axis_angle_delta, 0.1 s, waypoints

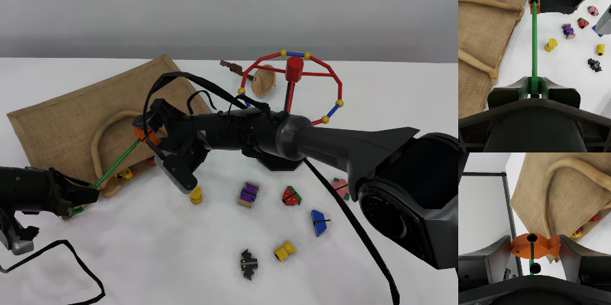R 394 166 151, 30 84 -44, -14 -42 -90, 56. L 282 261 133, 30 -62 -73, -61 -71 35, 18. Camera 4 1 698, 54 4 -84, 3 -100 -2

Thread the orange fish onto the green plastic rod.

right position: -0.7 0.6 0.1; rotation: 0.51 -0.75 0.42 0.3; gripper: 1.6
left position: 0.0 0.0 -0.1; rotation: -0.11 0.74 0.66 0.3; gripper: 0.1
